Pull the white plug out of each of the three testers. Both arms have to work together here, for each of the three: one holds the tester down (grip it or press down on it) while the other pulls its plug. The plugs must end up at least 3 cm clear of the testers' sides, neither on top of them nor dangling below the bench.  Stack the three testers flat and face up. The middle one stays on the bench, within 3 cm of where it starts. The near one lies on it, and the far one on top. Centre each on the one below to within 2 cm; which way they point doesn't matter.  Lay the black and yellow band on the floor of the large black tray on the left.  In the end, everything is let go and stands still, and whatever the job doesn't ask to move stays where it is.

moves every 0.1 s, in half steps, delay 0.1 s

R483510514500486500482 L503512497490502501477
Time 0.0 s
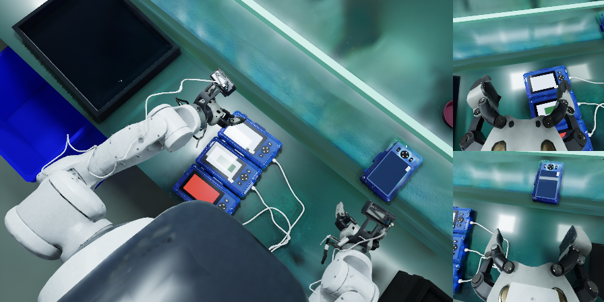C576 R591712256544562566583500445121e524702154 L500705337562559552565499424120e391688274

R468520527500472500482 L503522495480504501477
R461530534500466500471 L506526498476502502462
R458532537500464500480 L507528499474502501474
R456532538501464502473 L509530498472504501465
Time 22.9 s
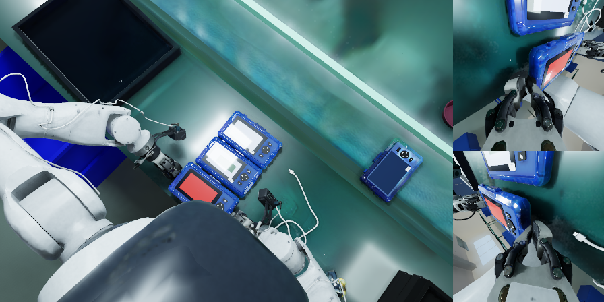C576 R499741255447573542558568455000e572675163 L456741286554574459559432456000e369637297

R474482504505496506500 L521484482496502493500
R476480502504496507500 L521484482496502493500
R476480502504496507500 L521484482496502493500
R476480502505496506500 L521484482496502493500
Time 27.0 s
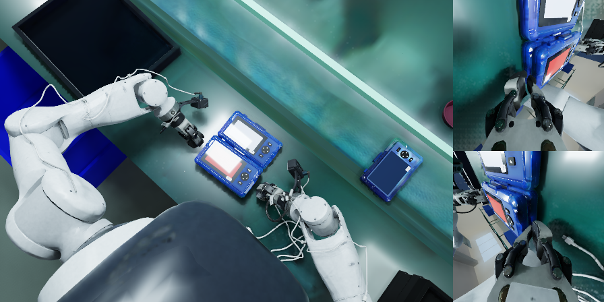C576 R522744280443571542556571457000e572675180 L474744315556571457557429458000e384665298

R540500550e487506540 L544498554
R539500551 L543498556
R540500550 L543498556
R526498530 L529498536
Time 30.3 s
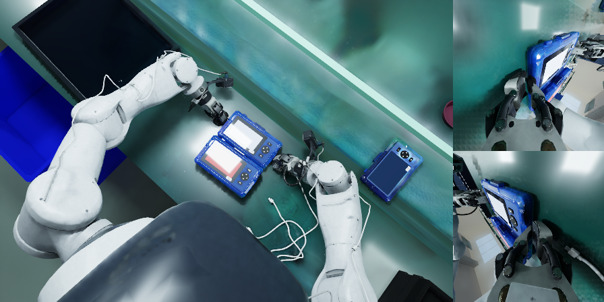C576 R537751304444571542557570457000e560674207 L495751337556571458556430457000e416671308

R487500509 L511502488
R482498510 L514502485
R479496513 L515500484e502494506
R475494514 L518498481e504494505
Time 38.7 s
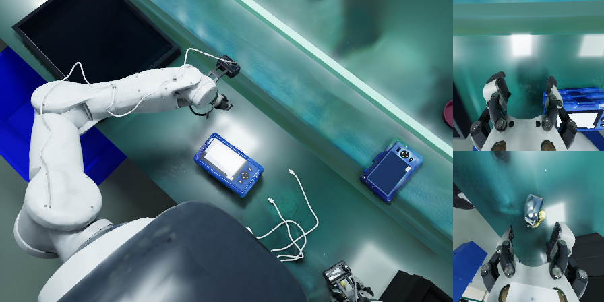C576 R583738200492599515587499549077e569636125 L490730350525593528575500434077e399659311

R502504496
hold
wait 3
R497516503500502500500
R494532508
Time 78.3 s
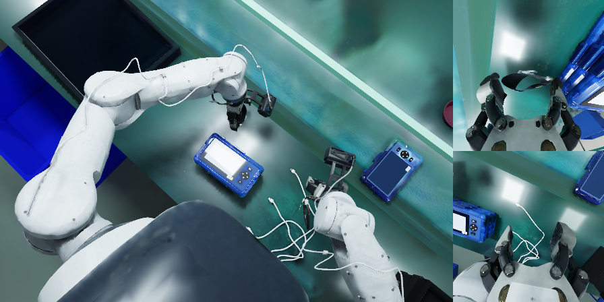C576 R565709277515588544595499468081e581658175 L504742340515598488471492405096e427657317

L441496535500478500500
L438496532500480500500
L438496532500480500500
L438496530500480500500
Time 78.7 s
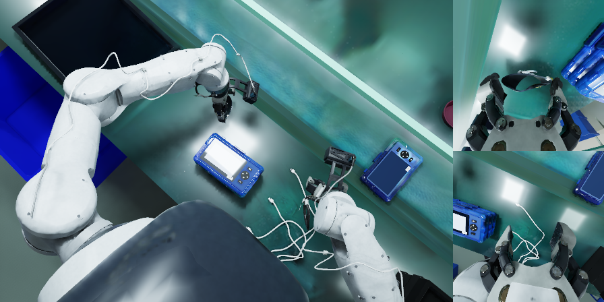C576 R565709277515588544595499468081e581658175 L491741348517598491488493401096e415654317

L437494528500480500500
L436494524499480498500
L436494524499480498500
L432494522498482501500
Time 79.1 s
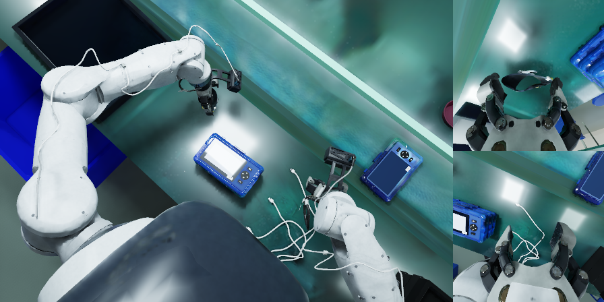C576 R565709277515588544595499468081e581658175 L478739354518598493502492400096e405651317

L433492521500482500500
L433492521500480500500
L431492518500480500500
L433492518500482500500
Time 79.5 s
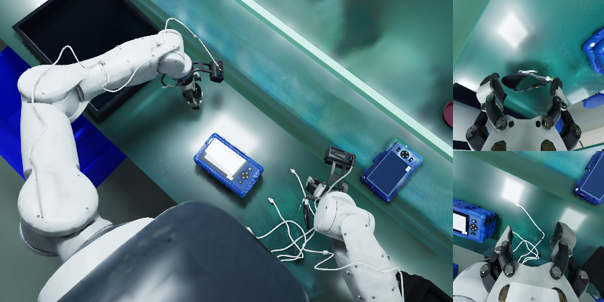C576 R565709277515588544595499468081e581658175 L466738357519598495514492401096e397648315

L432492519500482500500
L432492519500480500500
L430494520501480502500
L433494521500482500500
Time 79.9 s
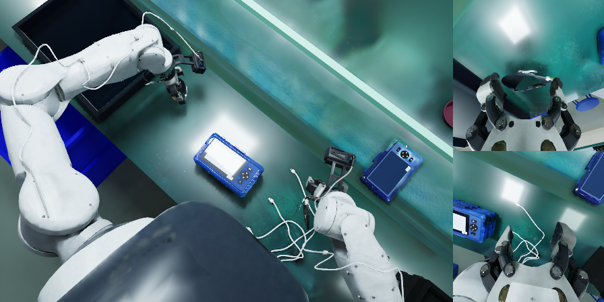C576 R565709277515588544595499468081e581658175 L451735362519598498529492405096e388643312

L433494521500482500500
L432496525500480500500
L432498525500478500500
L430498526500480503500
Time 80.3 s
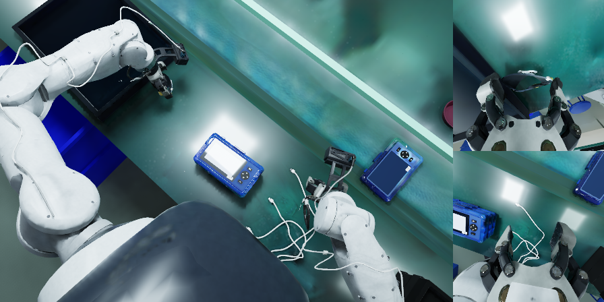C576 R565709277515588544595499468081e581658175 L438734366520598500541492409096e382639309

L430498526500480503500
L432498525500480500500
L430500526500480500500
L429500527500480500500
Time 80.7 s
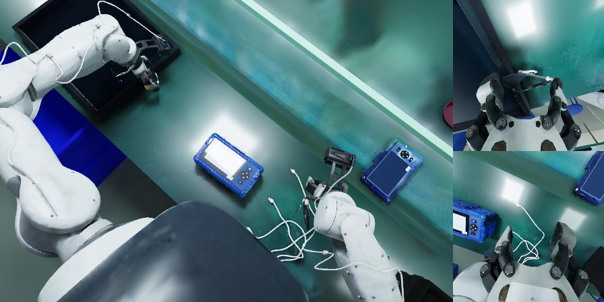C576 R565709277515588544595499468081e581658175 L427733371520598503552492415096e380637308

L430500529500480500500
L430502529500478503500
L431502528500478503500
L431502528500480500500
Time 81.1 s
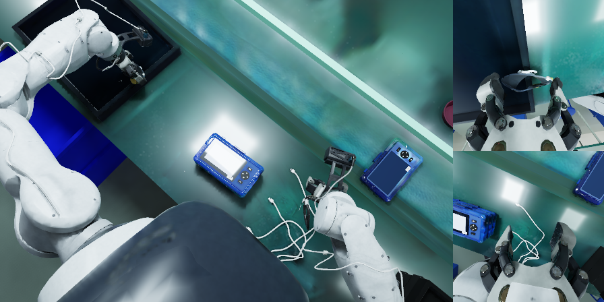C576 R565709277515588544595499468081e581658175 L414733377519598506564492424096e378636307

L430502529500480500500
L430504529500478503500
L434506528500480503500
L438518527500482500500
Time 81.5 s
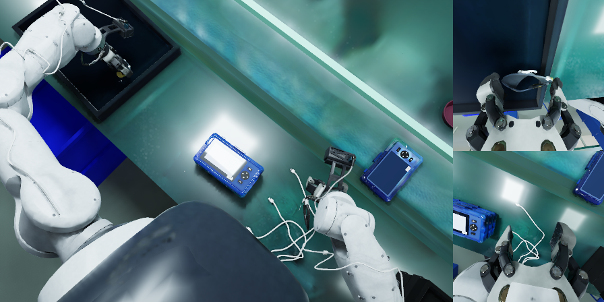C576 R565709277515588544595499468081e581658175 L399733383517598509575492435096e380638308

L440528525500482500500
L458550518498490501500e537558513
L475564514e554568517
L493560504
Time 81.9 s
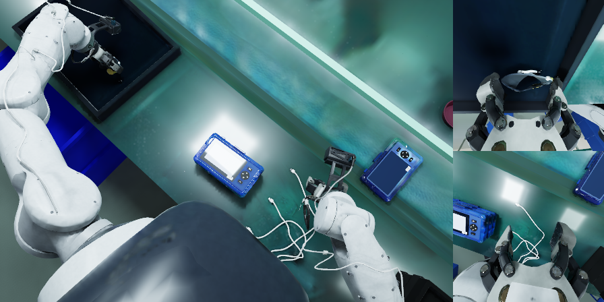C576 R565709277515588544595499468081e581658175 L390741387517598509579492440096e386646310

L493542504
L497526505
L501522502
L501512502502498499525
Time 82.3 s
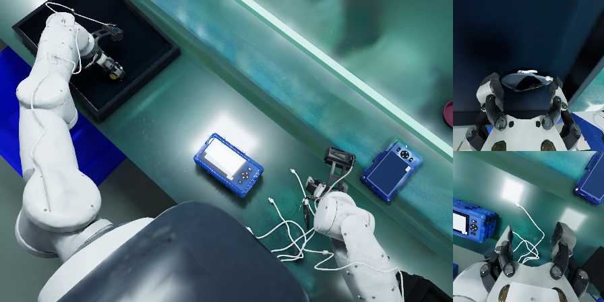C576 R565709277515588544595499468081e581658175 L389748388517598509580492441096e395653312

L501504502500498500525
L500486500500500500518
L503472500
L497444497
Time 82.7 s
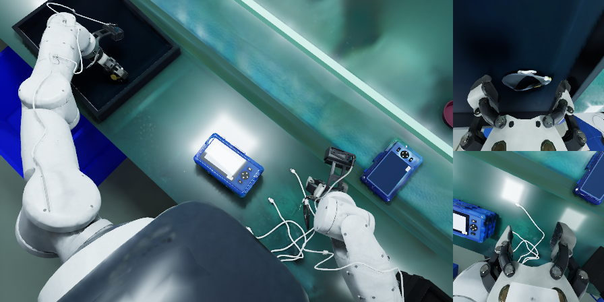C576 R565709277515588544595499468081e581658175 L389745388517598510580492441119e392650311

L499426493
L499408490
L501404483
L501414483
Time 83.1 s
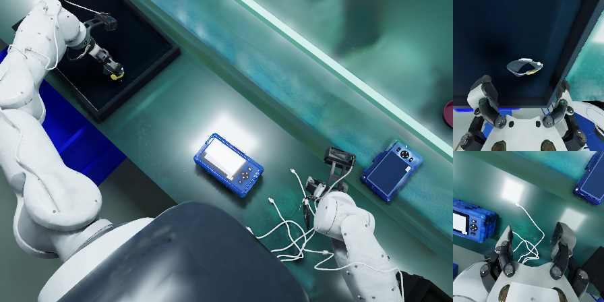C576 R565709277515588544595499468081e581658175 L389731387517598510581492441119e381640308

L500428484
L502462490
L500488497
hold
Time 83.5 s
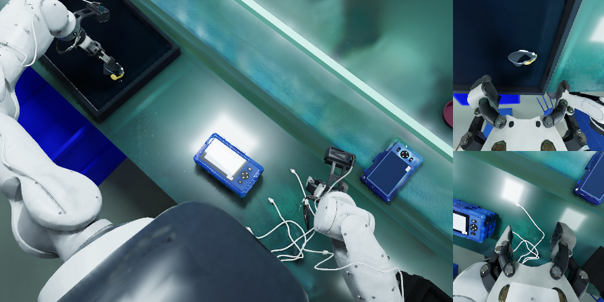C576 R565709277515588544595499468081e581658175 L389719385517598510580492441119e375632304

hold
hold
hold
hold
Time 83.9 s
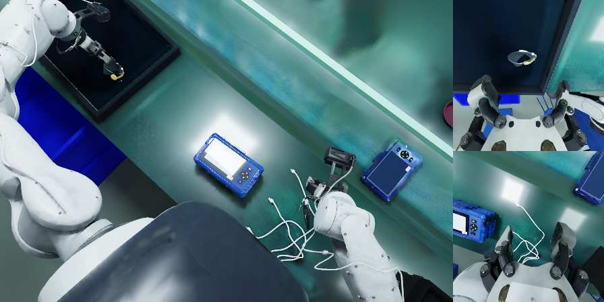C576 R565709277515588544595499468081e581658175 L389719385517598510580492441119e375632304

hold
hold
hold
hold
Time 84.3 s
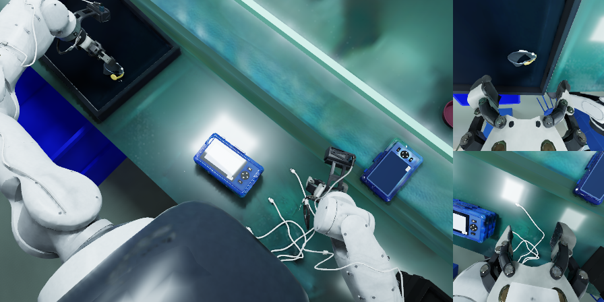C576 R565709277515588544595499468081e581658175 L389719385517598510580492441119e375632304

hold
hold
hold
hold
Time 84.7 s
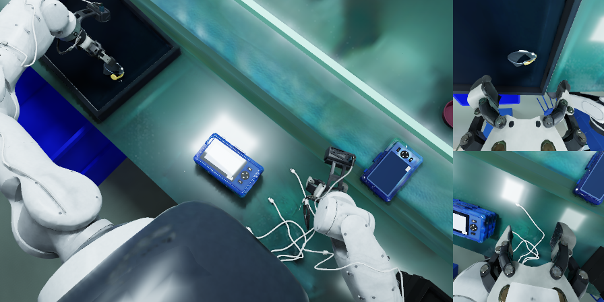C576 R565709277515588544595499468081e581658175 L389719385517598510580492441119e375632304

done
